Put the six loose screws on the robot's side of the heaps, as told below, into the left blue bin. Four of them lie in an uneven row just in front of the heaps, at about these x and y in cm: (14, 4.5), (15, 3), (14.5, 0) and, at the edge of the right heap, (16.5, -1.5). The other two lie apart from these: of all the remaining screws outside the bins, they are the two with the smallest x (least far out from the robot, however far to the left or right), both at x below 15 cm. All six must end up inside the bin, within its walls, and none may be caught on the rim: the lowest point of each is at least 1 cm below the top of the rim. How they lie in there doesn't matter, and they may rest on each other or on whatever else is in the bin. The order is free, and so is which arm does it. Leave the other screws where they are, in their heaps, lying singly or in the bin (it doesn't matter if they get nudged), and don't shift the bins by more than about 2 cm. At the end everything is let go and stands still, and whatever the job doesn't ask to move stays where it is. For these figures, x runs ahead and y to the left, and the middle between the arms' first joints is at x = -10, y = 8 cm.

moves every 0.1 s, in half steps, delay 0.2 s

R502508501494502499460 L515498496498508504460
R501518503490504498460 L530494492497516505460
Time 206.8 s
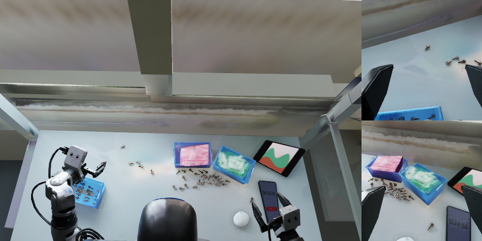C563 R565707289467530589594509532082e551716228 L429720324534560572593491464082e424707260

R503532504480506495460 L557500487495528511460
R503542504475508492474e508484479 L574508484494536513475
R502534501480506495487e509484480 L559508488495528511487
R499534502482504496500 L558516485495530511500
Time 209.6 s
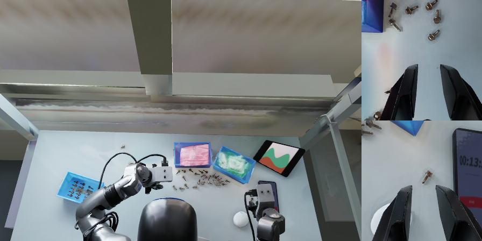C563 R566744294493589546600506505025e561714237 L484750312547588502508498400025e437707281

R506510501494504495500 L521508501500512504500
R506508501494504495500 L517506501501510503500
R505506503495504496500 L516502503501508503500
R505506503 L514502502502508501500
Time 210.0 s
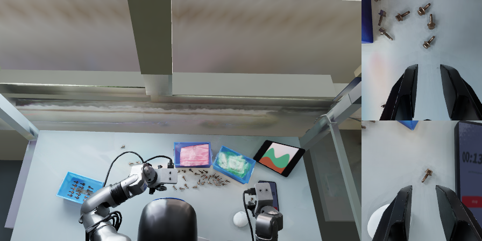C563 R566746294495591541600505503025e561714239 L488752311544590497501496400025e440708283

R507504503497502496500 L514500502504508502500
R505502503 L513500504504506502500
R505502504497502496500 L513498504504506502500
R507500503 L511498505
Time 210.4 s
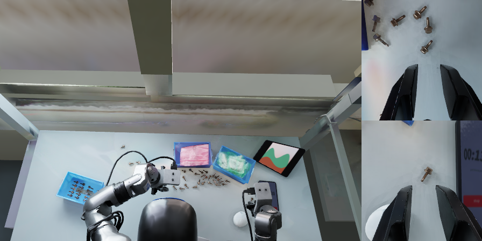C563 R566748295495592539600505502025e561714240 L489753311543590495497496400025e441708284

R505500503 L506496505
R507498503 L506494505
R507496503 L506492507
R505496503 L506492507
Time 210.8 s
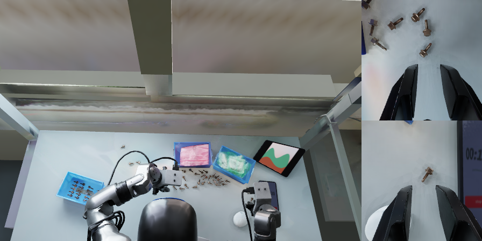C563 R566748295495593537600504502025e561714241 L490754311542591495496496400025e442708285

R507496503 L506492507
R505496504 L505494504
R503496504 L503496504
R504496502 L503498504
R502498501
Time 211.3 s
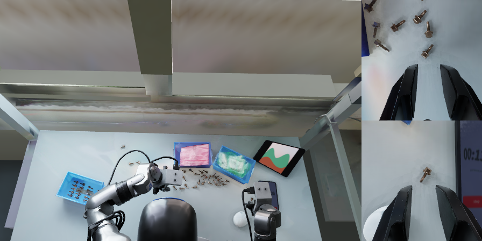C563 R566748295496592538600503501025e561714241 L490753311542591495496497400025e443708285

hold
hold
hold
L504504500
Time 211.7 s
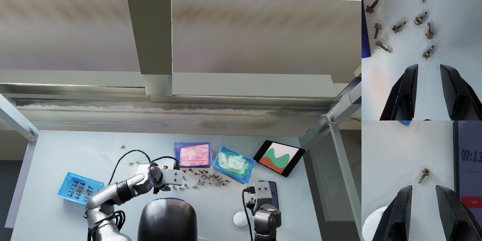C563 R566748295497592538600503501025e561714241 L491753312542591496495497400025e443708285

L509508500
L511512501
L509514500
L508516497
L506514496
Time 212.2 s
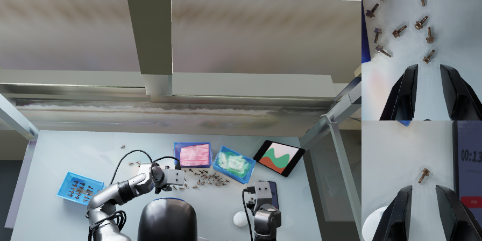C563 R566748295497592538600503501025e561714241 L493754312543590495495497400025e444708285

L504518497
L504520497
L502518496
L500518496
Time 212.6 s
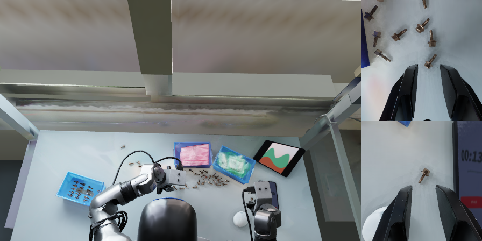C563 R566748295497592538600503501025e561714241 L494756312543590496495497400025e445709285

L500520496
L500518496
L500514496
L498512495
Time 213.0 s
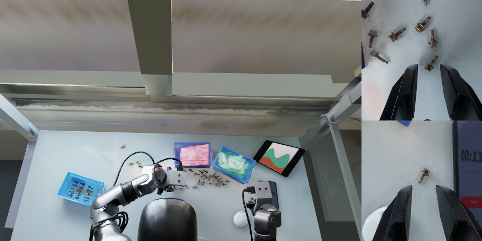C563 R566748295497592538600503501025e561714241 L494758312543590496496497400025e446710285

L498514495
L498516495
L500500500500500500500
L500500500
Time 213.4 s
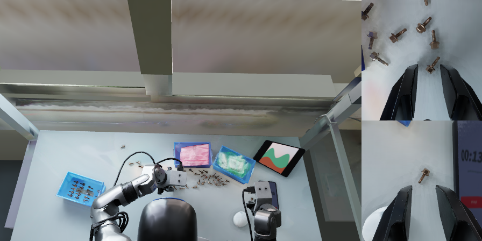C563 R566748295497592538600503501025e561714241 L495759312544590496494498400025e446710285

hold
hold
L499502497500500500475
L499502497500500500475
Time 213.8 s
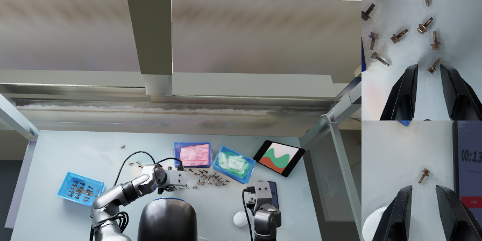C563 R566748295497592538600503501025e561714241 L495759313543590496495498400025e446710285

L501502498500500500488
L499502497500500500492
L499502497500500500492
L499502497500502500492
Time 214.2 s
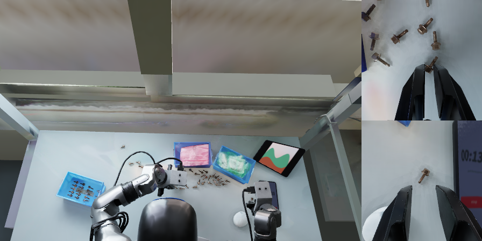C563 R566748295497592538600503501025e561714241 L495758313543590497495499400009e446710285

hold
hold
hold
hold
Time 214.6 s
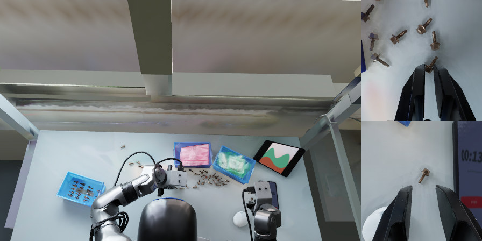C563 R566748295497592538600503501025e561714241 L495758312544590497494499400009e446711285

R501502503
R501504507
R500506509
R500508509
R500508509
R502508510
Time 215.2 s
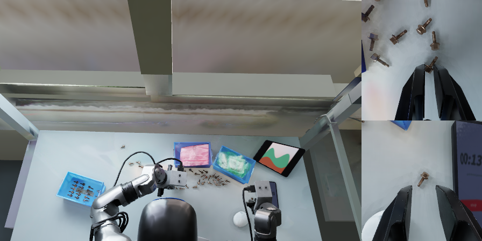C563 R567748296497592538600503501025e561714242 L495759312544590496494499400009e446710285

R500508509
R500506509
R501508507
R499512506
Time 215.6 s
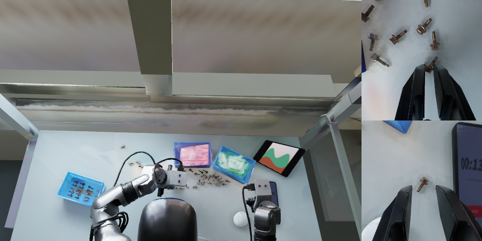C563 R567749298497592538600503501025e561715243 L495759312544590496494499400009e446710285

R500514504
R498512504
R499512502
R499512502
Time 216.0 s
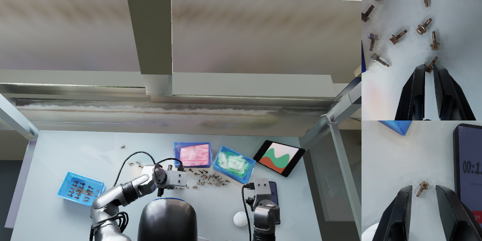C563 R567751299497592538600503501025e561715244 L495759312544590496494499400009e446710285

R499512502
R500510500
R498510499
R498510499
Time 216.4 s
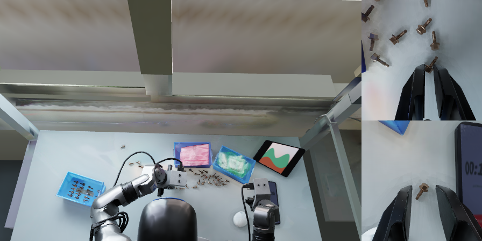C563 R567752299497592538600503501025e560716244 L495759312544590496494499400009e446710285

R498510499
R499510497
R499510497
R499512497
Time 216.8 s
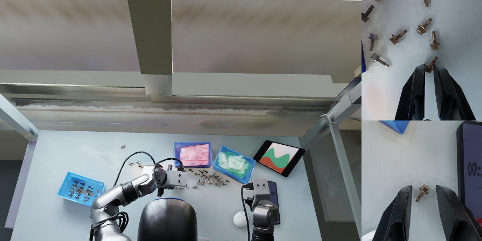C563 R567753300497592539600503501025e560716244 L495759312544590496494499400009e446710285

R500500500500500500500
R500500500
hold
hold
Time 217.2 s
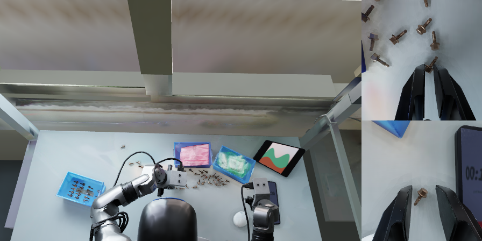C563 R567753300497592540600502501025e560716244 L495759312544590496494499400009e446710285

R501500498500500500475
R501502498500500500475
R498502499500498500487
R498502499500498500492
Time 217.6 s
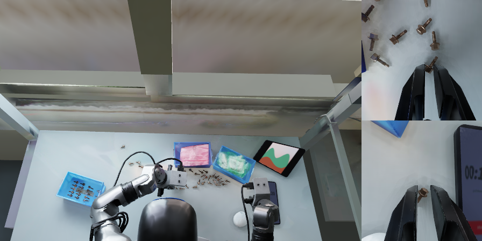C563 R568753300498592540600502501009e560716244 L495759312544590496494499400009e446710285

R498502499500500500492
R498502499500500500492
hold
hold
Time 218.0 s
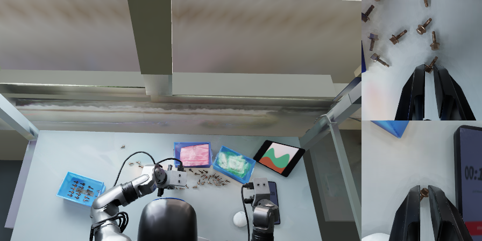C563 R568753300498592540600502501009e560715244 L495759312544590496494499400009e445710285

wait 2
R492480498499490502492 L494488499
R485460499499480502492 L487476500499498502492
R459442503500466500492 L468452498
R435434507500460500492 L459430498498498499492
R418446505499458502492 L445428498
R415458506499458502492 L447434495499498497492
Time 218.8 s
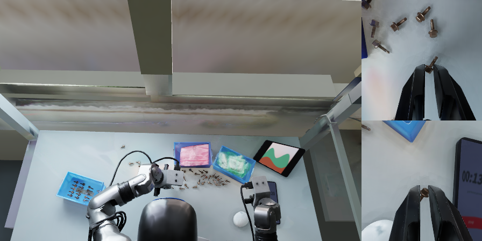C563 R563746300492592539599501517009e564713245 L488753312540591497496498400009e442707284

R432476503499468502492 L460452496
R432480503500468500492 L459458494502498496492
R422480505500468500492 L448462493502496496492
R426482502497470501492e526464539 L451466496
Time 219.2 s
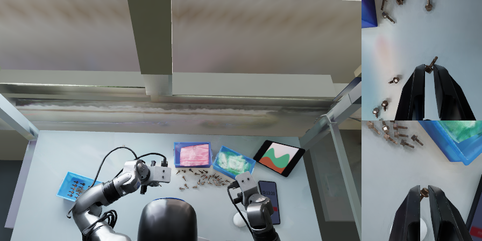C563 R552740300484592537593501537009e568709249 L478745311540592497498497400009e433702282

R416488495495468506492 L453466497502496496492
R415492497496466505492 L447466499502496496492
R429494500498470504492 L449470500501494498492
R431498496495470502492 L449470500502494496492
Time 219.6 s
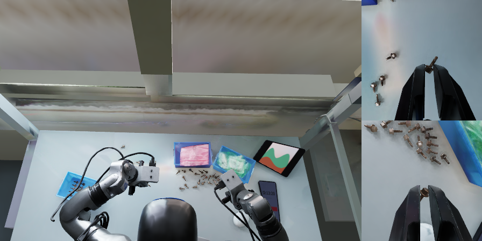C563 R539738301478592534584500555009e570705256 L467741310539592498503496400009e427697276

R429500500496468500492 L443472499502490496492
R434498499497470501492 L444474502503490499492
R434502495496470500492 L447472504505490498492
R428502499496468500492e478492556 L441472503505486498492
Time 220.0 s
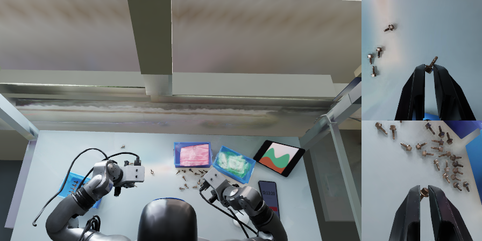C563 R527737301471592528572501570009e568704265 L456738308538592499508495400009e422692269

R436500500497470501492 L444476502503486499492
R435506498496470500492 L446474507505486498492
R428508501498468499492 L437476507505482498492
R438504508501474498492e471484551 L440478505505484498492e491454472
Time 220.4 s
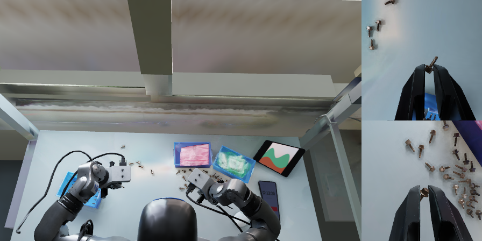C563 R516737299466592520558503582009e564703274 L446736307537593501515495401009e419687263

R444512506502474496492e473476547 L442478510508482497492e496452476
R435514507501470498492 L438482508506480496492
R437512507500472500492 L444486506505480498492
R441520512501472498492 L446496512507478499492
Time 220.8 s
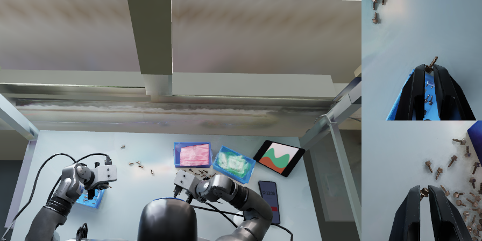C563 R504739299463592513541503591009e558702281 L434735305535593503527493404009e418681259

R437526512501470498492 L444510511507476499492
R442522515504474500492 L449514509507478499492
R454534513504474500492 L457526511506476501492
R463540513504474500492 L468536511505476503492
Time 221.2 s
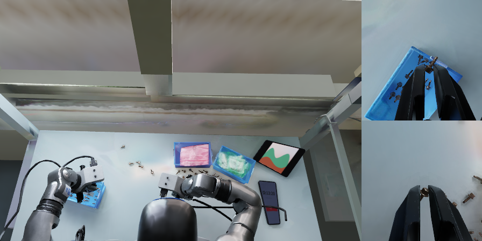C563 R493743299462592505524504597009e550700288 L424738304535593508539494408009e418678257

R462542515504472502492 L470546508503476504492
R477526516504482500492 L473532501500482504492
R490512517506490501492 L481524502500486504492
R494502517506494501492 L487522505503486504492
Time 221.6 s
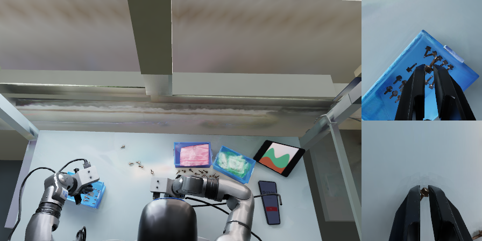C563 R489751299462592498509506599009e545700290 L421745304533593514550495413009e417682256

R494498517505496503492 L488526501501486503492
R494496517505496503492 L488522503501488503492
R494492517505496503492 L488518501501490503492
R494492517506498501492 L490514502501490503492
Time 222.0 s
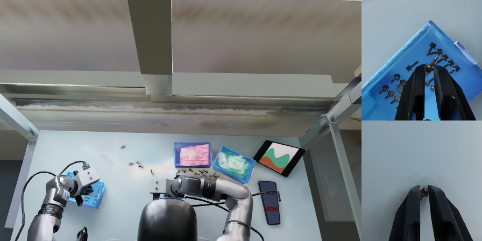C563 R489753299462592497506506600009e545700290 L420749304532594516555495417009e417685256

R497494516506498501492 L492508503501492503492
R497494516506498501492 L492508503501492503492
R498496514 L492508503502494501492
R499496515 L492508503502494501492
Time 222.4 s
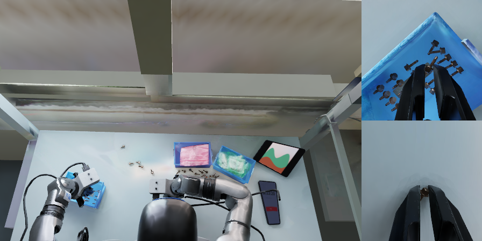C563 R488753299461592497504505600009e544700291 L420752304530594517558496419009e417687256

R499496515 L492506503
R500496513 L494502504
R500496513 L493498506
R500496513 L496496505
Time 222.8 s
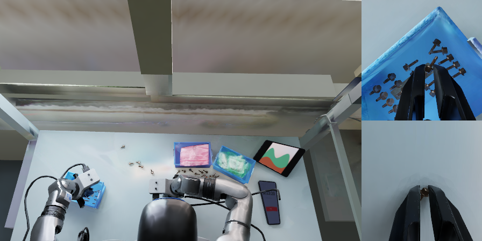C563 R488753299461592497503505600009e544700291 L419753303530594517560496420009e417688256

R500496513 L496496505
R500496513 L496496503
R500496513 L495496502
R500496513 L496496503
R500496513 L496496503
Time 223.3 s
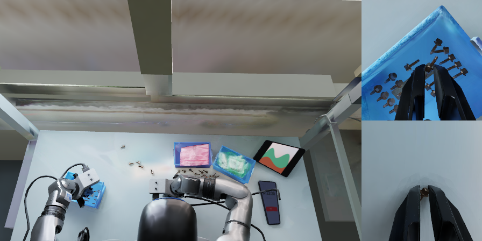C563 R488753299461592497503505600009e544700291 L419754303529594517560496420009e418689256

R502496514 L498496504
R502496514
R500496513
R502496514
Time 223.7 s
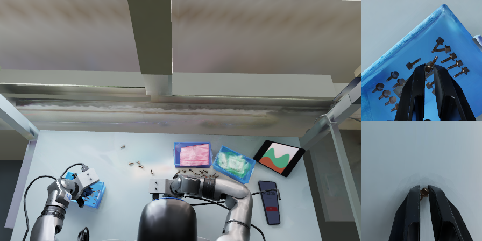C563 R488753299461592497503505600009e544700291 L418753304529594518560497420009e417688256

R501496507504500500524 L500498500500500500516
R499494502504500500524 L500496500500500500516
R503476504505504503519 L502478501500504500512
R507460508506510505500 L502460501499508497500
R525422512507518514500 L519426502500518496500
R535394510509522524500 L537406506501524494500
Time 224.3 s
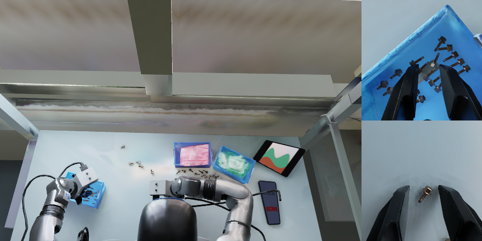C563 R489752298461592499505503600031e548699289 L417750304528594518560498420023e417685256

R553400510509522524500 L561422511501524494500
R553416505509518524500 L577454515502520492500
R554432508509516522500 L582478510499518493500
R556442509511516523500e570472432 L577498501496518498500
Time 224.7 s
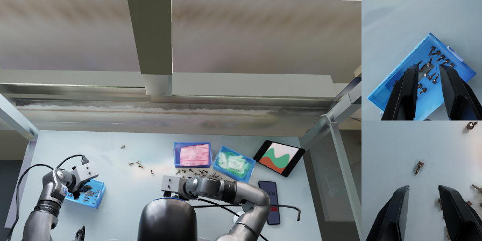C563 R500739299453588507518502598031e560695283 L426736308534593516548498412023e418679258

R558450508511514523500e566468421 L577512497496516500500
R563452512514514522500 L578522495496516500500
R567452521519516520500 L575528491496516500500
R566454516519514520500 L574534489495518502500
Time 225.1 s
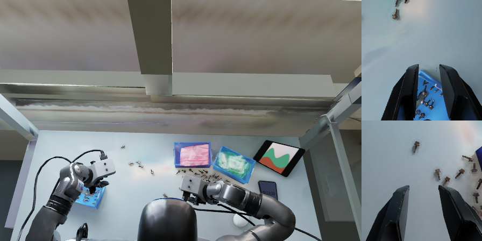C563 R513734297445583513530504595031e572689270 L440735310538592513538498408023e418684261

R566456516519514520500 L573536486496518503500
R568456519519514520500 L572540483497518501500
R570458520520516523500 L569544480497518501500
R570456520520516523500 L569544480500518500500
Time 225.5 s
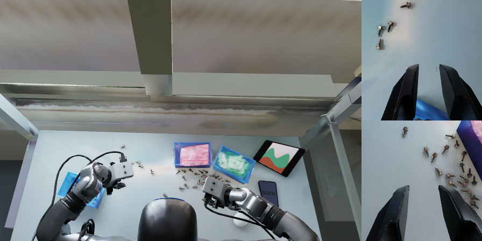C563 R527731295441578522540504592031e577676257 L454740309540591507528496404023e421691267

R542462524518510518500 L546528487502514501500
R544464523517510515500 L546528487502514501500
R559474511513514515500 L555530486502516501500
R580480505511518514500 L568534484501518498500
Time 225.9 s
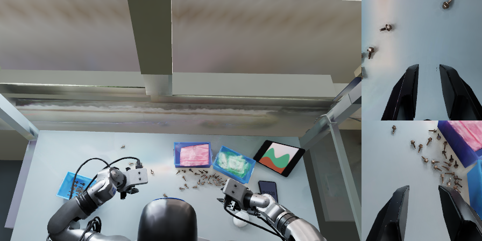C563 R536727295435569531545503589031e576666254 L463745307541591504520495402023e424698271

R557480510512514512500 L547526485500512500500
R551484509509512509500 L541518488500512500500
R548488505506510507500 L540514490502512501500
R550490506506512505500 L542512491502512501500
